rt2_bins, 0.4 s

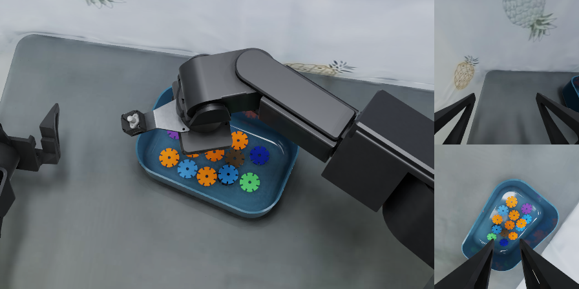R 427 86 121, -1 8 -100, 94 33 2, 40. L 436 353 114, 93 -2 -36, -1 -100 3, 99. Camera 100 10 1030, 33 5 -94, 15 -99 0

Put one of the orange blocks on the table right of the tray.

0 127 137 123 121 126 141 152 128 128 128 128 128 128 2
